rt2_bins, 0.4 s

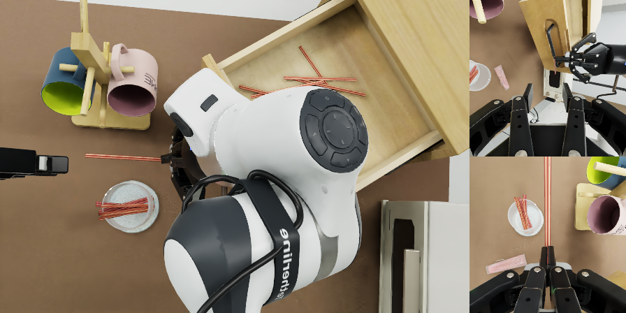R 612 -105 334, -3 43 -90, 100 5 0, 3. L 590 40 387, 5 -86 -51, 3 -51 86, 44. Camera 553 -140 1010, 10 -8 -99, 5 -99 9

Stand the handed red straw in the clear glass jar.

0 127 134 126 130 128 129 254 128 120 123 128 128 128 126
